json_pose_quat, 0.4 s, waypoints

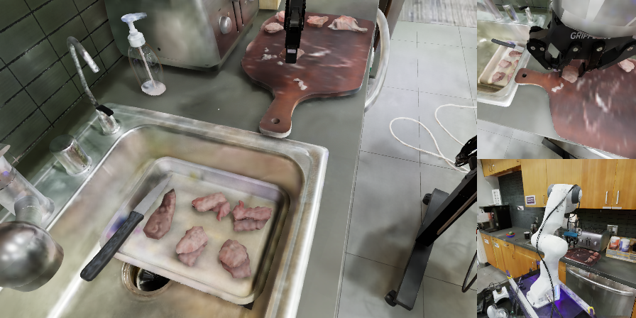R 488 291 79, 0 4 -100, 42 -91 -4, 43. Camera 252 797 422, 39 -49 -78, -83 -56 -7
{"arm": {"position": [0.488, 0.291, 0.079], "rotation": [0.019, -0.976, -0.216, -0.004], "gripper": 0.043}}

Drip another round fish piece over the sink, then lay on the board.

{"arm": {"position": [0.475, 0.148, 0.083], "rotation": [0.016, -0.978, -0.210, -0.014], "gripper": 0.003}}
